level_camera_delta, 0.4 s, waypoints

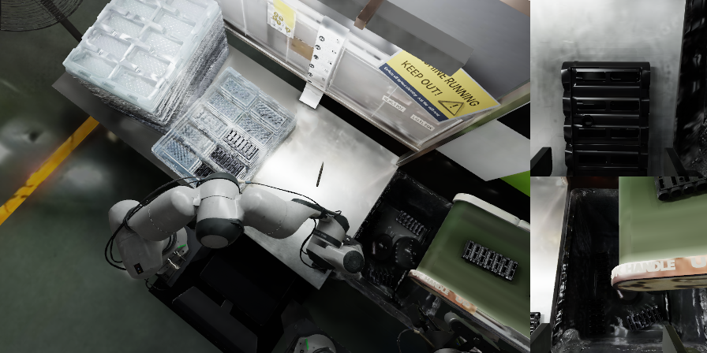R 472 847 -212, 30 87 40, 80 0 -60, 89. L 271 1222 -78, 0 100 0, 83 0 -55, 89. Camera 1243, 0 98 22, 100 0 0

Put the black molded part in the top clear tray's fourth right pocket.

L501500499500500500496
